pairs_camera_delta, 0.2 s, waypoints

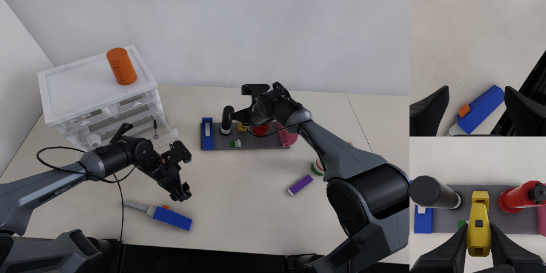R 156 -54 691, -3 13 99, 100 -1 3, 26. L -72 148 598, 37 55 75, 54 53 -65, 72. Camera 709, 1 -53 -85

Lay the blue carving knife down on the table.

R: position x=+3 y=+0 z=+2 rotation rx=-0.2 ry=+0.6 rz=+0.4 grip=-26 | L: position x=+4 y=+15 z=+2 rotation rx=+2.3 ry=+2.3 rz=+12.1 grip=+1
